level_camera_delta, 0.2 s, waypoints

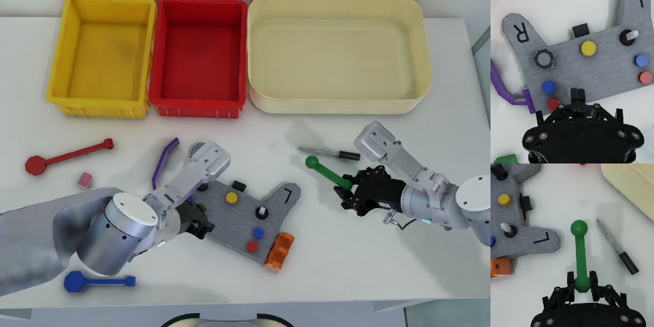R 203 777 268, -52 75 40, 61 0 79, 19. L -51 779 221, 32 87 37, 77 -1 -64, 0. Camera 857, 3 93 37, 100 -3 0

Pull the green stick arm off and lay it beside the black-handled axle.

R530556504498505498481 L500496503502499500500
